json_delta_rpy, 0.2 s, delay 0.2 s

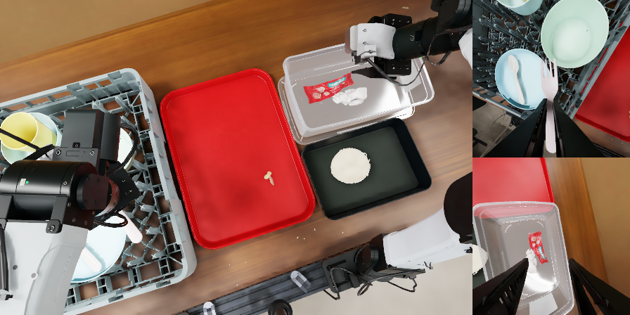R 400 -342 197, 41 35 -84, 90 -27 33, 60. L 285 196 212, 16 24 -96, 33 -93 -18, 12. Camera 161 -5 751, 21 -7 -97, -33 -95 -1

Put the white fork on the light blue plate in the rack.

{"right": {"grip": 0.64}, "left": {"position": {"x": -0.1, "y": 26.2, "z": -9.8}, "rotation": {"roll": 0.1, "pitch": -0.1, "yaw": 2.1}, "grip": 0.00}}
